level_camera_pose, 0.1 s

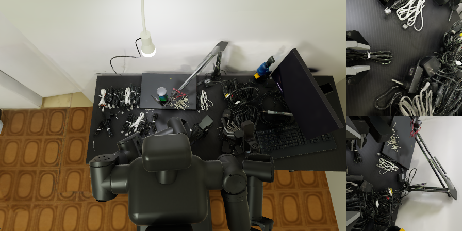R 291 1132 300, -23 58 78, 95 -1 30, 107. L 164 1349 331, 43 82 37, 65 0 -76, 30. Camera 1389, -1 96 29, 100 1 0
R573783325477558578595499530107 L541837333543582537565500424030

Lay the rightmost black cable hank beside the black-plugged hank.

L538829332542582539567500426031
